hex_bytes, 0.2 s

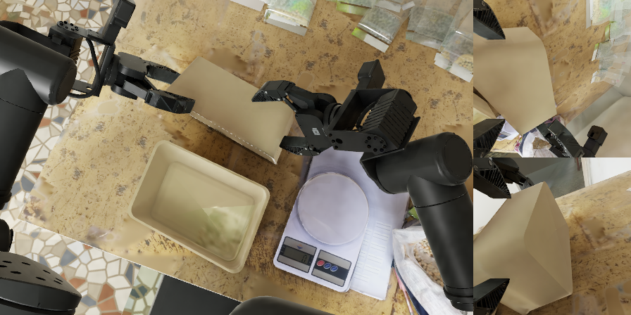R 52 691 247, -69 68 26, 48 69 -54, 108. L -81 694 302, 85 51 -8, 30 -61 -74, 108. Camera 845, 0 97 25, 100 0 0

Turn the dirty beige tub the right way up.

8668178087F78077FB0008257C08377FA7DD7AE006
